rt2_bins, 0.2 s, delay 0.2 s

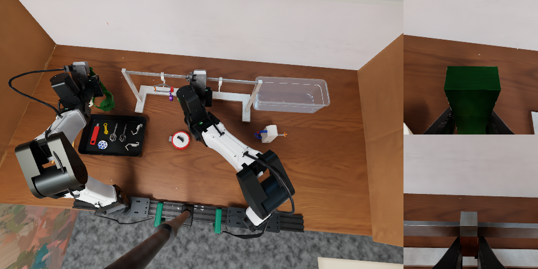R 452 -1 227, 95 -1 -33, 1 -100 5, 11. L 462 421 187, 90 14 -41, 16 -99 3, 22. Camera 17 -44 871, 34 2 -94, 10 -100 1

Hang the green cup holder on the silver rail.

0 128 128 127 127 129 128 255 108 87 127 127 134 120 254
